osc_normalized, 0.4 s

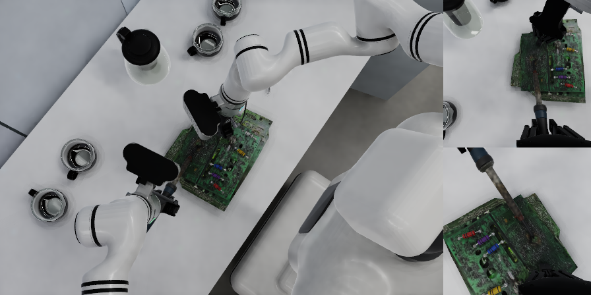R 349 -58 40, 11 21 -97, 90 -44 0, 0. L 338 145 123, 3 -23 -97, -99 -16 0, 18. Camera 187 144 1024, 12 -17 -98, -82 -57 0

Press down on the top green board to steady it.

[-0.002, 0.001, -0.002, 0.000, 0.000, 0.000, 1.00, -0.002, -0.004, -0.005, 0.000, 0.000, 0.000, 1.00]
